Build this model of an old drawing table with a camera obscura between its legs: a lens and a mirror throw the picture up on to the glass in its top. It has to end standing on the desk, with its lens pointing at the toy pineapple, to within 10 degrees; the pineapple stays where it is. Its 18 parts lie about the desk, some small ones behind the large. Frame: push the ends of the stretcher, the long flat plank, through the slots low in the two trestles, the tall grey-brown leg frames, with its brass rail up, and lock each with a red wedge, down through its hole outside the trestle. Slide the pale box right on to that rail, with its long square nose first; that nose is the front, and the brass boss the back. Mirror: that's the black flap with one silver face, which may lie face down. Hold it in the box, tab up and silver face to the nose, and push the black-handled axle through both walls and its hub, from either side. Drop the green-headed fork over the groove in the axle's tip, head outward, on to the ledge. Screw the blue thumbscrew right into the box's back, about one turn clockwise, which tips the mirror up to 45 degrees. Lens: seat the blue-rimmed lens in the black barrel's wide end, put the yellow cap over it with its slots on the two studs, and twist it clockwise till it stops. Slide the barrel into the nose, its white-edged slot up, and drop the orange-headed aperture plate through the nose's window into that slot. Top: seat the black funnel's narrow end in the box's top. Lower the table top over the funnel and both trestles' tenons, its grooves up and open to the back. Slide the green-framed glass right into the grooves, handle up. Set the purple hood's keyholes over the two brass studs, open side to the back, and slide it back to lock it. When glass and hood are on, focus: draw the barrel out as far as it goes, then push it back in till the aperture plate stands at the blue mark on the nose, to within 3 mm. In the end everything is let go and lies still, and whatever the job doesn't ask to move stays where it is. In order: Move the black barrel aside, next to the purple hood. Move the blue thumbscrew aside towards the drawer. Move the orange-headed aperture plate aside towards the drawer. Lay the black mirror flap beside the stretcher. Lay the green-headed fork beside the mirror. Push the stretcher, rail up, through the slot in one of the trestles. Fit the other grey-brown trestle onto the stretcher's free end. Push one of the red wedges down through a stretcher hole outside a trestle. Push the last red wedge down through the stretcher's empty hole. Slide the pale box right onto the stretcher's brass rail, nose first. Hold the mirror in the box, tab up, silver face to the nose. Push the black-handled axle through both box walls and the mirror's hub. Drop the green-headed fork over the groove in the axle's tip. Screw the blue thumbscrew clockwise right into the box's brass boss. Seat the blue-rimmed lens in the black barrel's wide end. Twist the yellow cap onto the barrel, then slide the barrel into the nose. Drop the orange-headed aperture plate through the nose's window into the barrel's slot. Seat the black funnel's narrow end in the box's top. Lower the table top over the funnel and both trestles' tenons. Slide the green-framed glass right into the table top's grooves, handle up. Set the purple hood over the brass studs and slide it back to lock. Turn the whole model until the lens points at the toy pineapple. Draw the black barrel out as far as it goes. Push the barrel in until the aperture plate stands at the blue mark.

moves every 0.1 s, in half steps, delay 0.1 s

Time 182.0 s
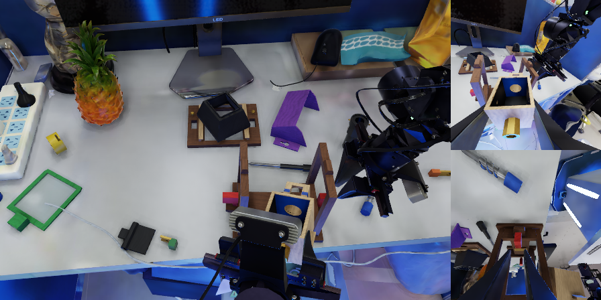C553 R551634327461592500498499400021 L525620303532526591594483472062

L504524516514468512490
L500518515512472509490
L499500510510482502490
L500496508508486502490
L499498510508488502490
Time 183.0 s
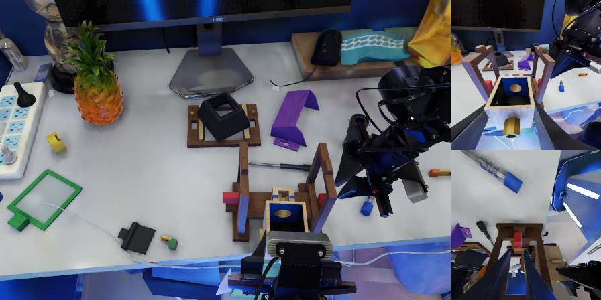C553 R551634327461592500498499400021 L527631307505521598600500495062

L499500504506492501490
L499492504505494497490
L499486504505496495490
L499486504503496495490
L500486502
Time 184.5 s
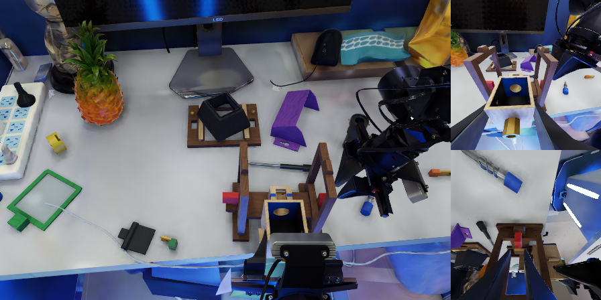C553 R551634327461592500498499400021 L527630307501519598600500499062

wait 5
L500504506
L499504512502502500490
L499506512
L499512512
L501518513499504504490
L501516511499504504490
L500512506
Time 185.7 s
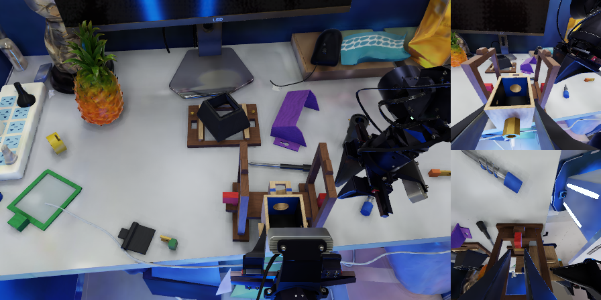C553 R551634327461592500498499400021 L527630310502517598600499498062

L501510502
L501510502
L501510502
L501510502
L501508502
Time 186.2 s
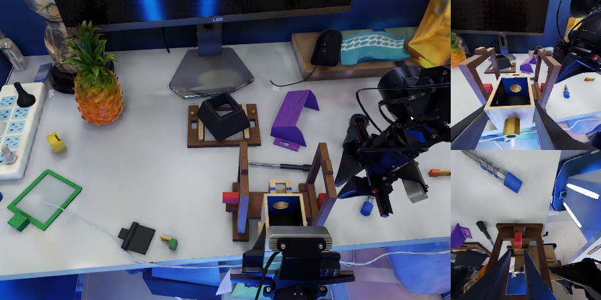C553 R551634327461592500498499400021 L527631310502518598600500498062

L500506500
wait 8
L501500504
L500500508
L501500511
L501498513
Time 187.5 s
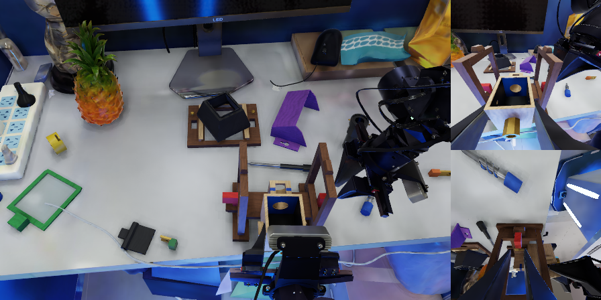C553 R551634327461592500498499400021 L527632311503518598600500497062

L501498513
L501498513
L502498507
hold
hold
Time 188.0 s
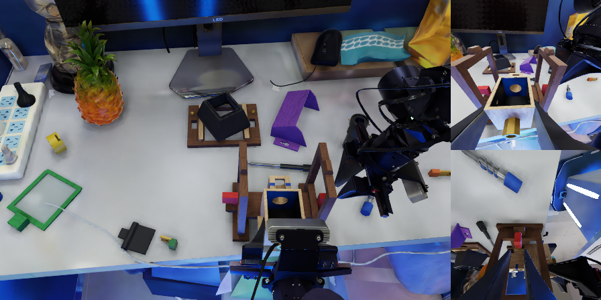C553 R551634327461592500498499400021 L527632313503518598600500497062

hold
hold
hold
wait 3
L500500515
L499500527
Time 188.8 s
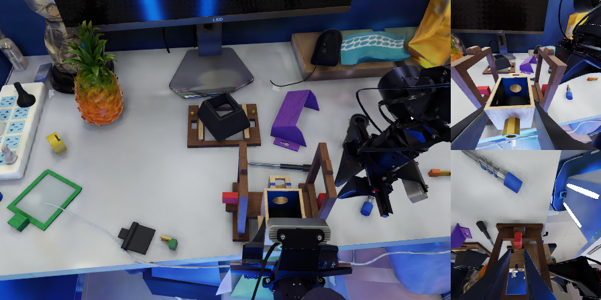C553 R551634327461592500498499400021 L527632313502518598600500498062

L501500537
L502500533
L500502523
L500502516
L500500516
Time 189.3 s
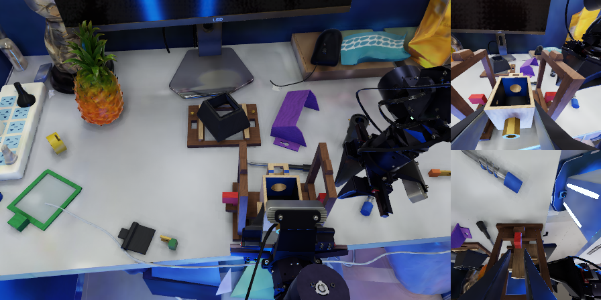C553 R551634327461592500498499400021 L527632320502518598600500498062

L502502517
L500502515
L501502511
L501502511
L501500511
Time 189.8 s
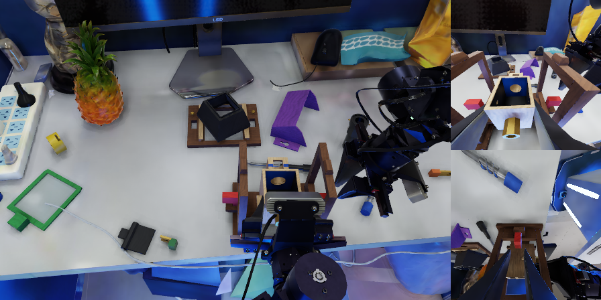C553 R551634327461592500498499400021 L527632323502518598600500498062

L501502513
L500502508
hold
hold
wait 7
L502500499500502500514
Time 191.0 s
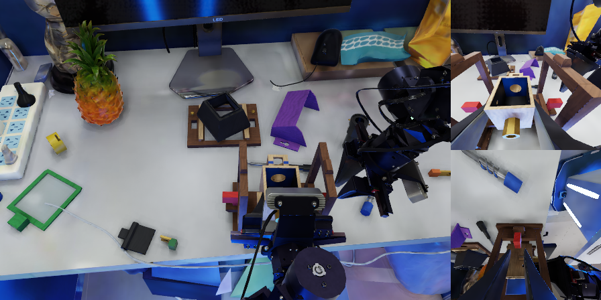C553 R551634327461592500498499400021 L527632324502518598600500497062

L502500499500502500510
L502500500500502500508
L499502496
L499502496
L499502496
L496496466
L493492438499498504500
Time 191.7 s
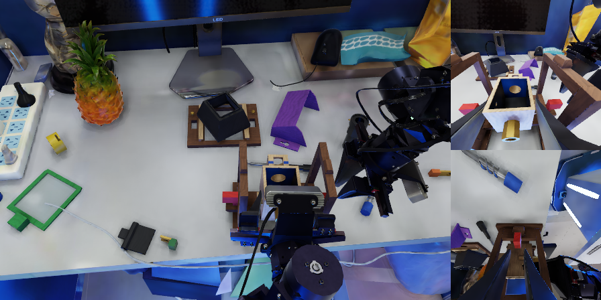C553 R551634327461592500498499400021 L527632321503519598600502496071

L496486450
L491486463498502510477
L475496469492506525477
L470498463487510534474
L473500462484512537486
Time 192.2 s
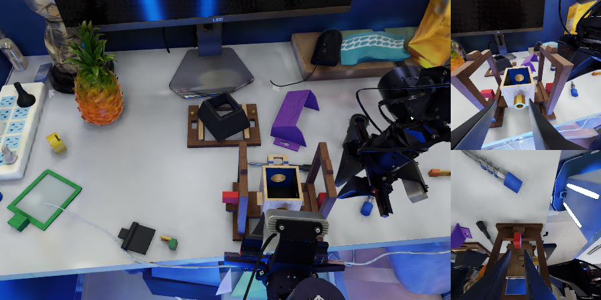C553 R551634327461592500498499400021 L523630312504524597598516492041

L470506465484514539492
L465510466481516541500
L463510468482516539500
L460508469480516538500
L455512472480518538500
